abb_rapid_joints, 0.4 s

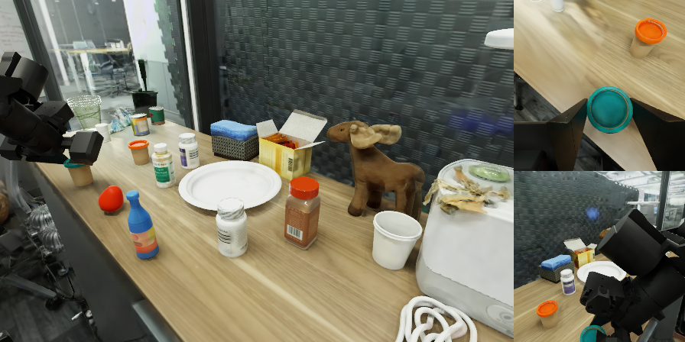R joints 39 109 68 -8 0 0, 379 301 58, 51 40 -76, 62 -79 0, 46. Camera 252 -370 308, 65 62 -45, 69 -72 -1
MoveAbsJ [38.6,109.4,67.7,-8.3,0.4,0.5], vmax, fine, tool0;
g_MoveTo 46.2;

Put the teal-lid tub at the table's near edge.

MoveAbsJ [38.4,110.0,67.0,-6.9,0.0,0.1], vmax, fine, tool0;
g_MoveTo 66.1;
